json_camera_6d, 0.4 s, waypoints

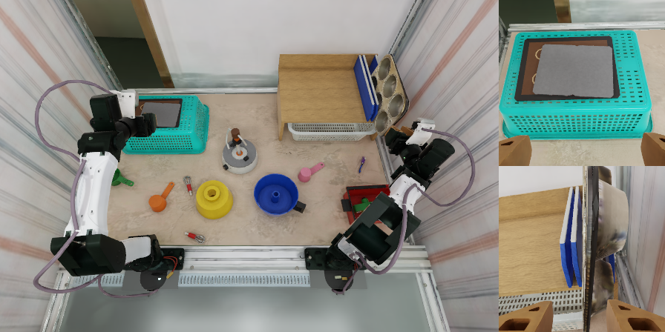R 480 -117 878, -1 -77 64, 99 8 10, 29. L -342 -146 849, 1 -40 92, 100 0 -1, 62. Camera 960, -1 -48 -88
{"right": {"position": [0.480, -0.117, 0.878], "rotation": [0.129, -0.635, -0.761, 0.992, 0.079, 0.103], "gripper": 0.029}, "left": {"position": [-0.342, -0.146, 0.849], "rotation": [-0.007, -0.918, -0.395, 1.000, -0.003, -0.009], "gripper": 0.062}}

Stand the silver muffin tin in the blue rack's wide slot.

{"right": {"position": [0.484, -0.142, 0.910], "rotation": [0.145, -0.608, -0.781, 0.989, 0.093, 0.111], "gripper": 0.028}, "left": {"position": [-0.342, -0.146, 0.849], "rotation": [-0.006, -0.918, -0.395, 1.000, -0.003, -0.009], "gripper": 0.062}}
